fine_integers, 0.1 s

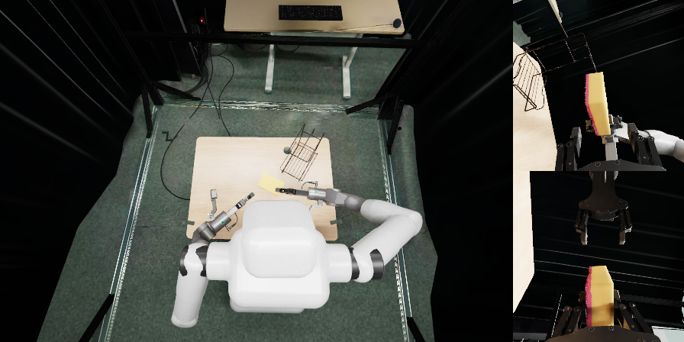R 308 -30 240, 12 99 2, -22 1 98, 28. L 282 91 246, 65 -76 8, -24 -9 97, 59. Camera 1 48 1345, 34 2 -94, 1 -100 -1
30826,-2976,23982,-1085,20472,20519,2805,28190,9052,24581,14926,3534,7619,5907

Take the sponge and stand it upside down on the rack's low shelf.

30982,-2984,24228,-924,19966,20884,1654,28570,8256,24762,14926,3496,7650,5896
